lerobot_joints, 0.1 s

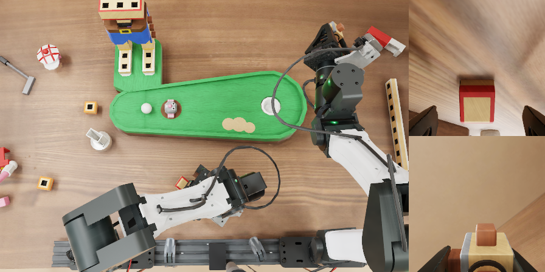R joints 4 90 41 44 13 39, 464 -255 231, 98 -16 -9, -18 -76 -62, 43. L joints -67 102 57 -61 -24 55, 152 67 40, 27 39 -88, -81 58 0, 68. Camera 32 22 907, 28 1 -96, -1 -100 -1
{"right_j1.pos": 4.3, "right_j2.pos": 89.7, "right_j3.pos": 40.9, "right_j4.pos": 43.8, "right_j5.pos": 13.4, "right_j6.pos": 39.0, "right_grip.pos": 43, "left_j1.pos": -67.4, "left_j2.pos": 102.0, "left_j3.pos": 57.2, "left_j4.pos": -61.1, "left_j5.pos": -24.4, "left_j6.pos": 55.5, "left_grip.pos": 69}

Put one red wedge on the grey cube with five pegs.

{"right_j1.pos": 2.9, "right_j2.pos": 88.6, "right_j3.pos": 42.3, "right_j4.pos": 45.2, "right_j5.pos": 14.9, "right_j6.pos": 42.4, "right_grip.pos": 30, "left_j1.pos": -67.4, "left_j2.pos": 102.2, "left_j3.pos": 56.9, "left_j4.pos": -60.8, "left_j5.pos": -25.9, "left_j6.pos": 56.1, "left_grip.pos": 69}
